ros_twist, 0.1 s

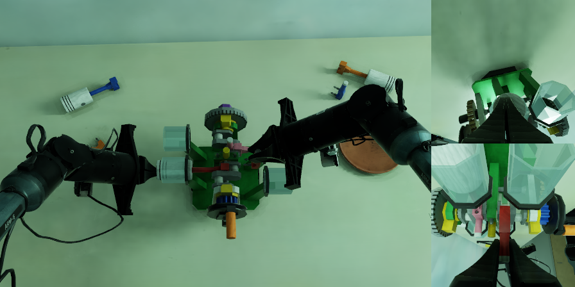R 323 -62 188, 2 73 -69, -100 2 0, 10. L 317 141 122, 24 -51 -82, 96 -3 29, 0. Camera 18 12 855, 44 0 -90, -2 -100 -1

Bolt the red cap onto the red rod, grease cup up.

right_twist: {linear: {x: 0.000, y: 0.000, z: 0.000}, angular: {x: 0.00, y: 0.00, z: 0.00}}
right_gripper: {position: 0.000}
left_twist: {linear: {x: 0.001, y: -0.027, z: 0.001}, angular: {x: 0.00, y: 0.00, z: 0.00}}
left_gripper: {position: 0.000}
